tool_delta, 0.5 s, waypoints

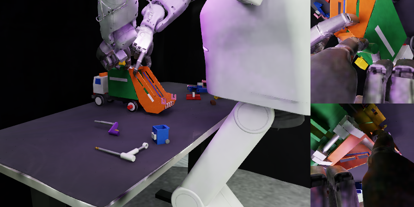R -64 167 1149, -19 97 12, 53 0 85, 82, tips -50 -49 203, -52 -147 200, -18 -75 99, 1 -78 91, 19 -87 80. L -123 158 1110, 35 82 44, -89 15 43, 13, tips -39 85 193, -39 107 194, -17 75 101, 3 76 93, 21 82 84. Camera 338, 0 26 97, 100 0 0

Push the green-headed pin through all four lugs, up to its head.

R501502500500500500458t500501500i500500500 L498499502501500499487t500499500i500500500
